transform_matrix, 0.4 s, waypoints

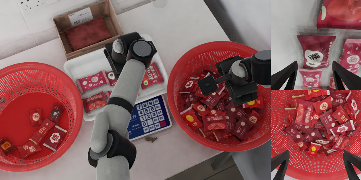R 336 -274 195, 1 -1 -100, 99 -11 1, 84. L 564 -20 118, 0 18 -98, -100 3 0, 55. Camera 48 159 1181, 37 -17 -91, -42 -91 0
right matrix: 0.112 0.994 0.007 0.336 0.994 -0.112 -0.007 -0.274 -0.007 0.007 -1.000 0.195; gripper: 0.084
left matrix: -0.033 -0.999 0.001 0.564 -0.983 0.033 0.182 -0.020 -0.182 0.005 -0.983 0.118; gripper: 0.055

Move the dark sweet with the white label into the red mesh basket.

right matrix: 0.113 0.994 0.008 0.337 0.994 -0.113 -0.007 -0.274 -0.006 0.009 -1.000 0.196; gripper: 0.085
left matrix: -0.044 -0.999 0.001 0.561 -0.989 0.044 0.139 -0.028 -0.139 0.005 -0.990 0.095; gripper: 0.056
